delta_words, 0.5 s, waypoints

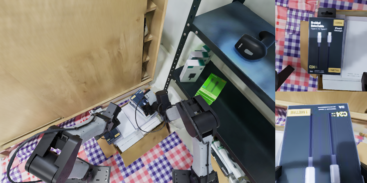R 67 882 411, -52 67 53, 72 2 69, 85. L -162 844 248, -19 95 23, 79 1 61, 98. Camera 1226, 2 87 49, 100 -2 0

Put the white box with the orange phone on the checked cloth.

R right 47 up 39 near 36 tipaway 1 cw 5 close 24 L right 13 up 3 away 13 tipaway 1
